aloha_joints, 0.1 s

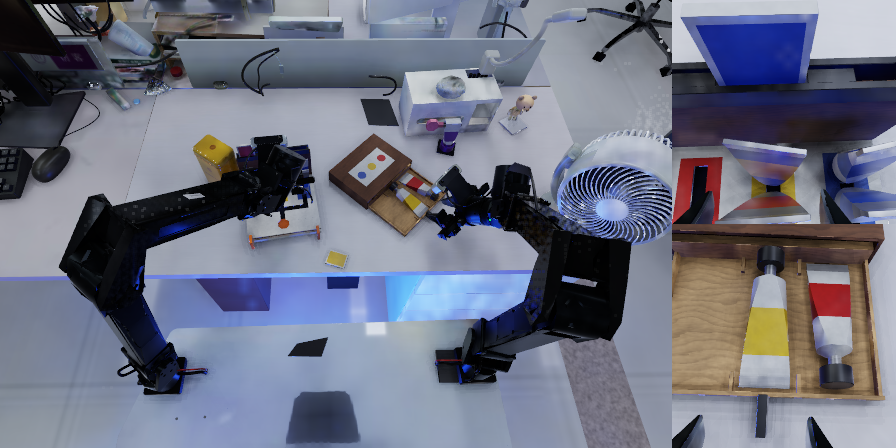R joints -14 84 41 -17 -37 -48, 330 -274 61, 49 49 -72, 70 -71 0, 49. L joints -38 101 67 -15 -31 -32, 401 95 98, 72 6 -70, 9 -100 1, 50. Camera -121 -16 832, 48 -2 -88, -3 -100 1
[-0.668, 1.764, 1.164, -0.267, -0.547, -0.552, 0.57, -0.237, 1.461, 0.715, -0.289, -0.643, -0.831, 0.56]

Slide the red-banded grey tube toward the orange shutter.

[-0.669, 1.769, 1.170, -0.268, -0.547, -0.552, 0.46, -0.237, 1.461, 0.715, -0.289, -0.643, -0.831, 0.57]
